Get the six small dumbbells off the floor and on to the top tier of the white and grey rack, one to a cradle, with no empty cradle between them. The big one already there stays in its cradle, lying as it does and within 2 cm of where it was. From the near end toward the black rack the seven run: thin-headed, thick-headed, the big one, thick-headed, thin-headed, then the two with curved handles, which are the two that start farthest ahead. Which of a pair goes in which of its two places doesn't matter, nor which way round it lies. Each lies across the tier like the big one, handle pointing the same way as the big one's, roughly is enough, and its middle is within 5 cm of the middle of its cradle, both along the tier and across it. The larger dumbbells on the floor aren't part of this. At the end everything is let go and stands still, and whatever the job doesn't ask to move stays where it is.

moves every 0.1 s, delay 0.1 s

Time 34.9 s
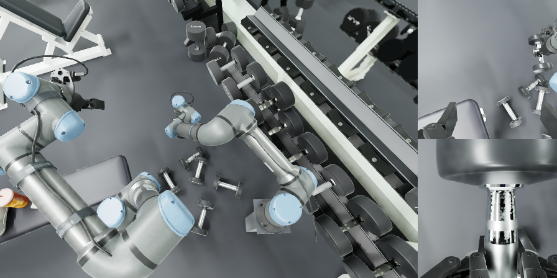C562 R454811448499599510599500511029 L381665374500589546600498505087

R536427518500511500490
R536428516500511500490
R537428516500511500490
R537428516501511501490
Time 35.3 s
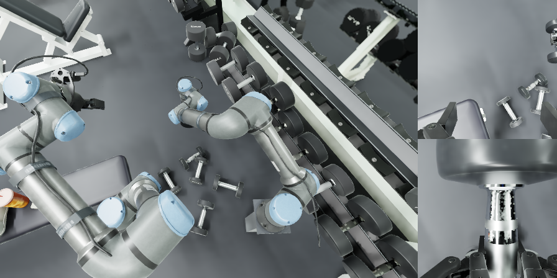C562 R467785454500599510600500497029 L381665374500589546600498505087

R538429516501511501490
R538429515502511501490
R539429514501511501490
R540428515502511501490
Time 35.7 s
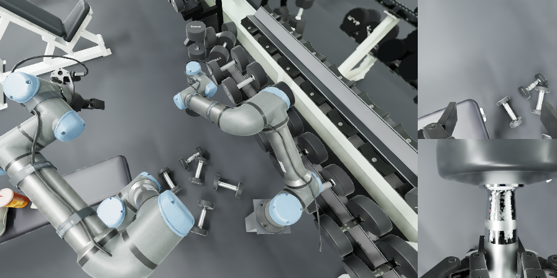C562 R480759459500599511599502483029 L381665374500589546600498505087

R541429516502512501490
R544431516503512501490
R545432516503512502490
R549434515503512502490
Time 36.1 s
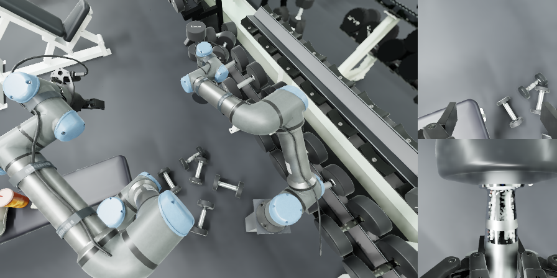C562 R495734465501599514595504469029 L381665374500589546600498505087

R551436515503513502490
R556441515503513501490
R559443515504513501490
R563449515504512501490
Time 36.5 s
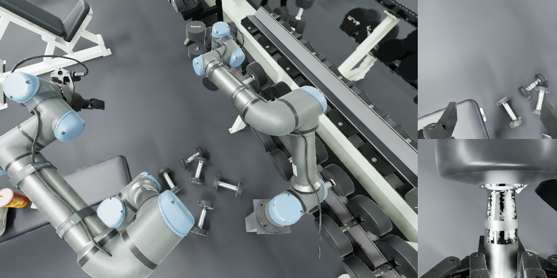C562 R514712470501598518589507455029 L381665374500589546600498505087

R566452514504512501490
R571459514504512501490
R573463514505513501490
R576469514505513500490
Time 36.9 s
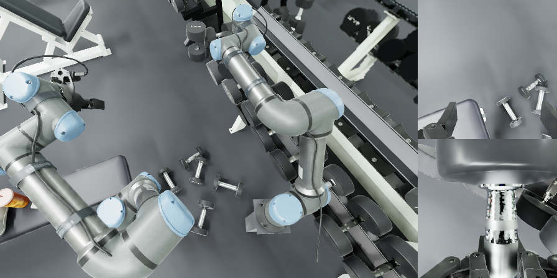C562 R538695476503597523581511442029 L381665374500589546600498505087

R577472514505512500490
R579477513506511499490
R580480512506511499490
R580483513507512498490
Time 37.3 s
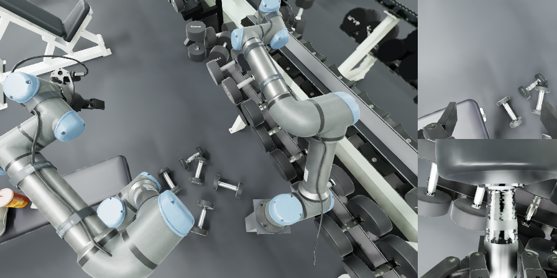C562 R566686480506596528571515432029 L381665374500589546600498505087

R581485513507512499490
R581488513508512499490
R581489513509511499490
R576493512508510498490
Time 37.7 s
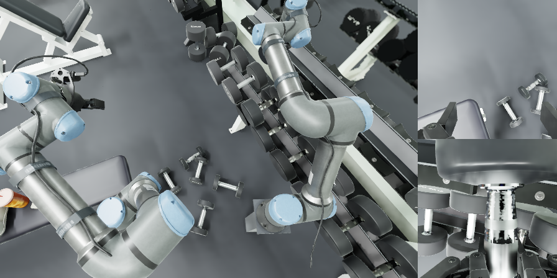C562 R595680484512593536561521424029 L381665374500589546600498505087

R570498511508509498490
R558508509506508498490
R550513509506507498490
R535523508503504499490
